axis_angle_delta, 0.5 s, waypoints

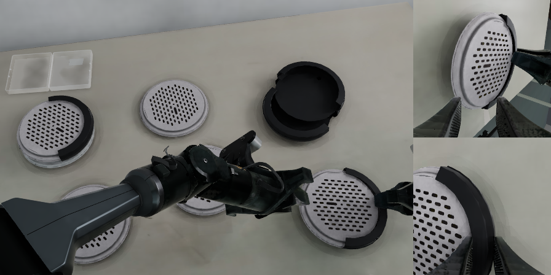R 212 -392 43, 34 46 -82, 1 -88 -48, 20. L 218 -209 97, -5 -76 -65, -5 -65 76, 32. Camera 7 -28 709, 50 -8 -86, -16 -99 0

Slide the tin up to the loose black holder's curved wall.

right position: -0.2 0.0 -1.1; rotation: 0.24 0.14 -0.96 2.1; gripper: 3.4
left gripper: 3.2
